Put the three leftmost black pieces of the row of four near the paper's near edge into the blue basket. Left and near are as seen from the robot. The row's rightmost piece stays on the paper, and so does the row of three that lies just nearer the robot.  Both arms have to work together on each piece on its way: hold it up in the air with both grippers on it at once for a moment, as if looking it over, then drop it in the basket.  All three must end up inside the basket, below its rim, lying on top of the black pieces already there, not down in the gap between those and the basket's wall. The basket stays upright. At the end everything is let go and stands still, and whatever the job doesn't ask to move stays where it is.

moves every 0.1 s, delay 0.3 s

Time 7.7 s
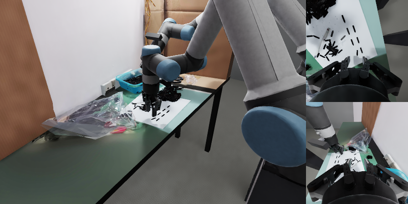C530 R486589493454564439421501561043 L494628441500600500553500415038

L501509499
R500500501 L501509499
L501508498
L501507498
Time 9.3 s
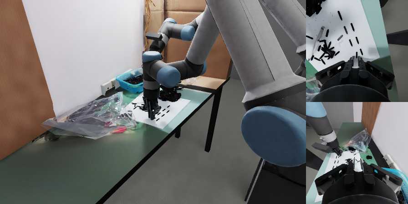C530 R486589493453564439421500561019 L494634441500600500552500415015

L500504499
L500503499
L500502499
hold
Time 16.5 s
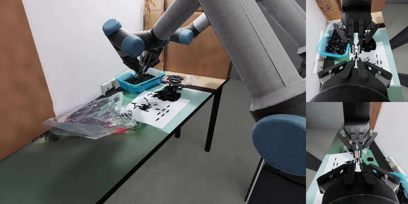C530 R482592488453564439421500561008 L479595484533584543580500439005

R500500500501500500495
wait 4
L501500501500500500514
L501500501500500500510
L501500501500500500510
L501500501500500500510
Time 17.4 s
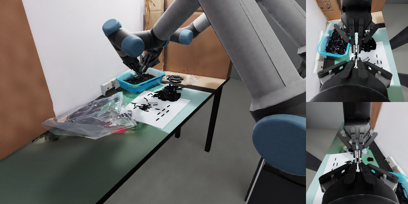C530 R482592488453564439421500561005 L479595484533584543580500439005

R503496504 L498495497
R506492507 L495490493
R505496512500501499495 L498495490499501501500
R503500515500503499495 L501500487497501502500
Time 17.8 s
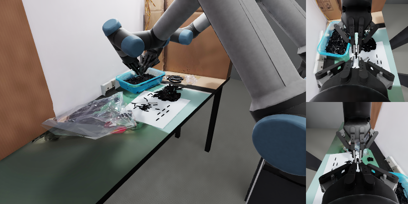C530 R482592488453564439421500561005 L479595484533584543580500440015

R500505518501505498495 L504507486496500503500
R498508519501506498495 L507512485495500504500
R496511520501507498495 L509515485494500504500
R495513521501507498495 L510516485494500504500
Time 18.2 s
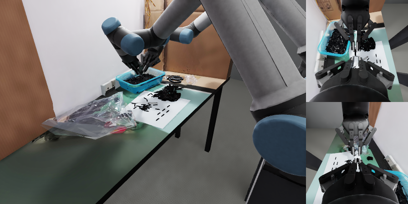C530 R483592490453565440421500562005 L479594482532585542579500439015

R495514521501507498495 L511516486494500505500
R495515521501507499495 L511516486494500505500
R496513518501506499495 L509513489495500504500
R496513518501506499495 L509513489495500504500
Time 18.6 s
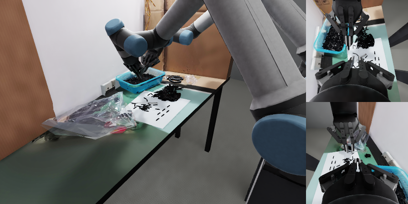C530 R482594494451566443425501566005 L481597478530587538579500439015

R496513518501507499495 L510513488495501504500
R495514519501507498495 L510514488495501504500
R495515520502507498495 L511515487495501505500
R495515521502507498495 L511516487495500505500
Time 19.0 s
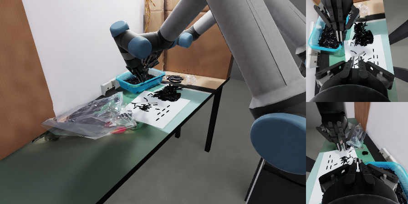C530 R481597498449567446428501570005 L483600475527590534580499439015

R495515521502507498495 L511516486494500505500
R495515522501507498495 L511516486494500505500
R495515522501508498495 L511516486494500505500
R496513518501506499495 L509513489495500504500
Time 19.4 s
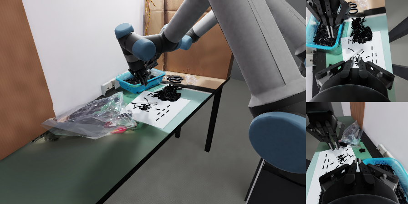C530 R480600503447568450432501574005 L486604472524592530579500439015

R496513518501507499495 L509514489495500504500
R496514518501506499495 L509514489495500504500
R495514519501507498495 L510515488495500504500
R495515520501507498495 L511515487495501505500
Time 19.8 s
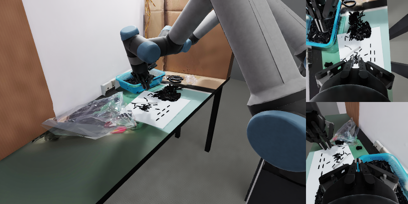C530 R479604508445570454437501577005 L488608468520595526579500439015

R495515521501507498495 L511515487494501505500
R495516521501507498495 L511516486494501505500
R495516522501507498495 L511516486494500505500
R495516522501508498495 L511516486494500505500
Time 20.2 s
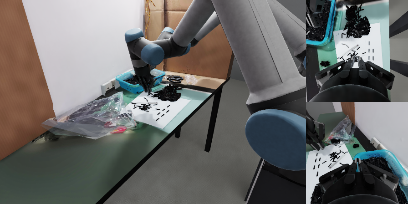C530 R478607512444571458441501581005 L490611465517596522579499439015

R496513518501506499495 L509513489495500504500
R496513518501506499495 L509513489495500504500
R496513518501506499495 L509513489495500504500
R496514519502507498495 L510514488495500504500
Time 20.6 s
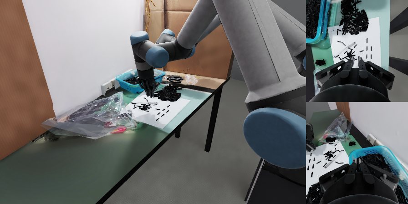C530 R477610516442572462446502584005 L493615462513598517579499439015

R496515520502507498495 L510515488495500504500
R496514519502507498495 L510514488495501504500
R496514518501506498495 L509514488495501504500
R496513517501506499495 L509513489496501504500
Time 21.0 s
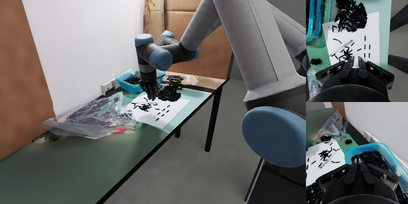C530 R476613520441573465450501587005 L495619459510599512579499439015

R497512516501505499495 L508513490496500504500
R497510514501505499495 L508512491496500503500
R497509513501504499495 L507511492496500503500
R498508512500504499495 L506511492497500503500
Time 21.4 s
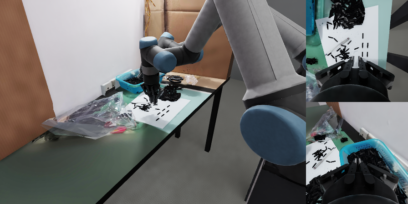C530 R475617525441575470455501589005 L497621456507599509579500439015

R498507510500504499495 L505510493497500502500
R498507510500503499495 L505509494497500502500
R499507509500503499495 L505509494497500502500
R499506508 L505508495
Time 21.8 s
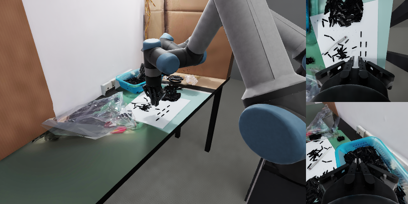C530 R474619527440575472458500591005 L499623454505600506579500439015

R499506507500502500495 L504508495
R499505507501502500495 L504508495
R499505506 L503507496498500501500
R499504506501502500495 L503507496
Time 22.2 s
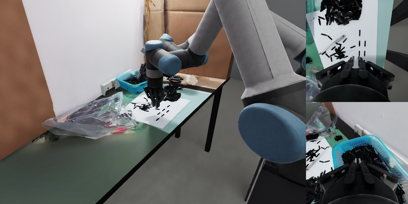C530 R474620529440576474460501592005 L500625453503600504579500439015

R499504506 L503506497
R499504505500502499495 L503506497498501501500
R499504505 L503506497
R500504505 L503506497
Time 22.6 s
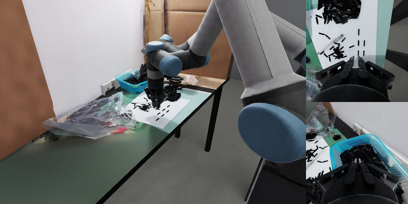C530 R473621531440576475462500592005 L500626452502600503579500439015

R500504505 L503506497
R500504504500502500495 L503505497499500501500
R500504504 L502505497
R500503504 L502505497498500501500
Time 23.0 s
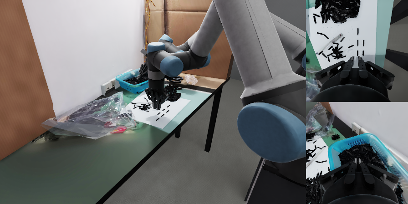C530 R473622532440576476463500593005 L501627451502600502579500439015

R500503504 L502505497
R500503505500501499495 L502506497
R500503504500501499514 L502505497
R500502503500501499514 L502505497
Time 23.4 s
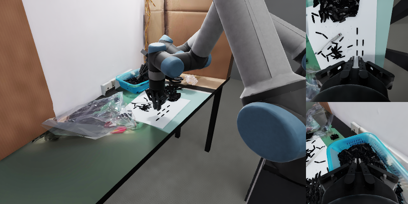C530 R473622532440576477464500593005 L501627451501600501579500439015

R500502502500501499514 L502504498
R500502501500501500514 L501503499
R500502501500500500510 L501503499
L501503499
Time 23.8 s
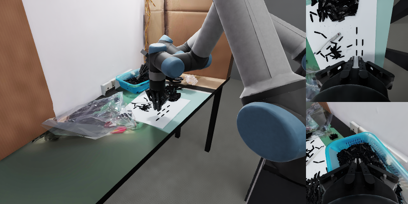C530 R473623533440577477465500594007 L502628450501600500579500439015

L501503499
L501502500
hold
hold
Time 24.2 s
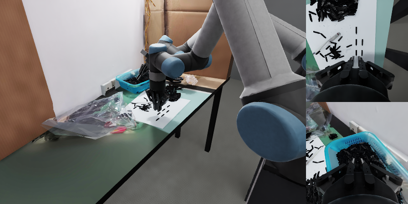C530 R473623533440577478465500594019 L502628450501600500579499439015

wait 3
L499506501
L499518502
L499525502
L499522502
L499516502
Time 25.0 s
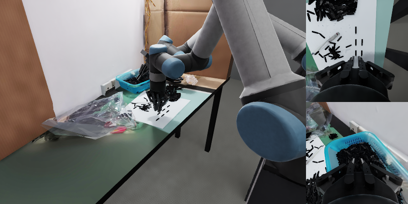C530 R473623533440577477465500594019 L502629450501600500579499439015

L499509502
L499504502
hold
hold
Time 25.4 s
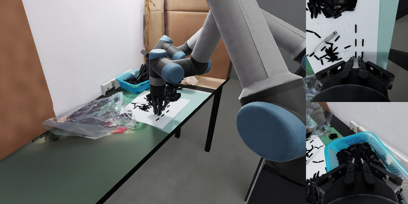C530 R473623533440577477465500594019 L502635450501600500579499439015

hold
hold
hold
L500499499500500501485
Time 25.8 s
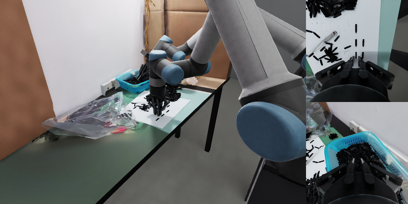C530 R473623533440577477465500594019 L502635451501600500579500439015

L500499499500500501485
L500499499500500501485
hold
L502497496
L502497496499500500495
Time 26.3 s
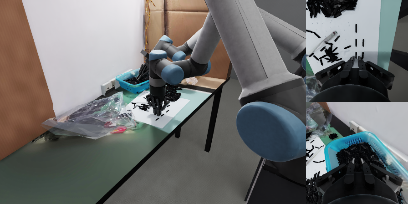C530 R473623533440577477465500594019 L502635451500600500579500439009

L502496496499500500495
L502497497
L502497497
L502497497
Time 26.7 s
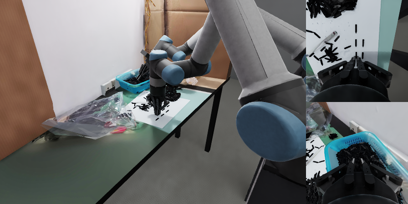C530 R473623533440577477465500594019 L502635451500600500579500439005

L501497498
L501491498
L501485499
L500483500
R509485485498493502500 L493470519507500495495
R519471469497486504500 L485459538513500491495
R527457455496479505500 L478449556518500487495
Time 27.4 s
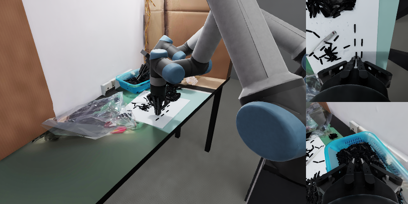C530 R473623533440577477465500594019 L502634450500600499579500439005

R533447446495474507500 L472441568522500484495
R527457456496479506500 L476452556518500487495
R529454454496478506500 L474449558519499486495
R530452451495477506500 L473447561520499486495
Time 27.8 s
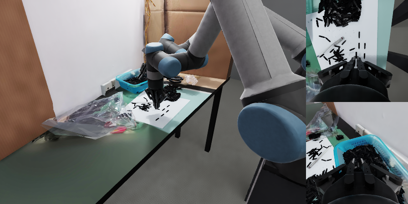C530 R476618527441575470456501590019 L500626457506600507579499439005

R533447446495474507500 L471443567522499484495
R527457457496479506500 L476455553518499487495
R528455454496478506500 L475453556519500486495
R524462461496481505500 L478460547516500489495
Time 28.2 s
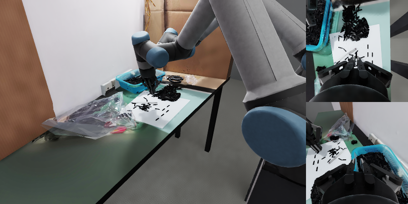C530 R483607516444571456440501580019 L495613472518596523579499439005

R521466465497483505500 L480465542514500490495
R515475475497488503500 L485475529510500493495
R509483483498492502500 L489484518506500496495
R505490490499496501500 L493492510504500498495
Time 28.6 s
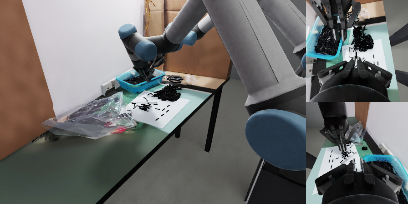C530 R490597505450567444426501567019 L490602485529588537579500439005

R502494494 L495497505
R501497497 L496499502
R500498498 L496500501
R500499498 L497500501
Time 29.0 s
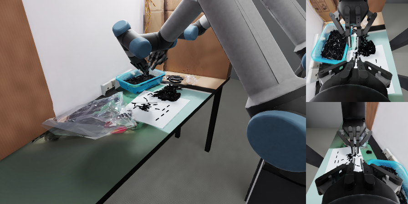C530 R493592501453565440421501561019 L488597491533584542579500439005

L497500500
hold
hold
hold
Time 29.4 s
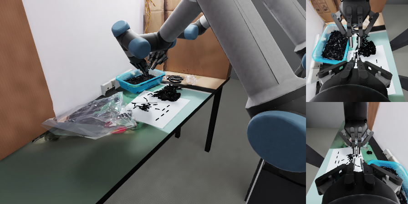C530 R493592500454565439421500561019 L487597491533584543579500439005

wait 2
R499500498
R497501496
R496501494
R495501493
R495502492
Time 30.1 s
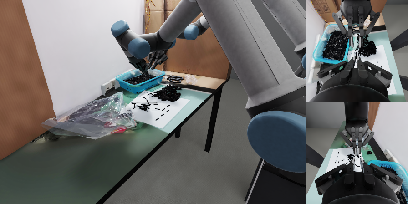C530 R493592500454564439421500561019 L487597491533584543579500439005

R496503493
R496503493
R497504495
R497505496
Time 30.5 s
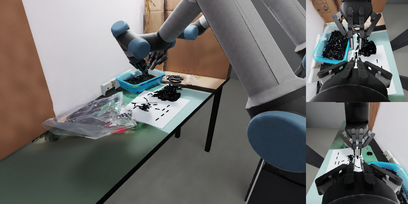C530 R492591498453564439421500561019 L486597491533584543579500439005

R497506496
R497507497
R497507497
R497507498
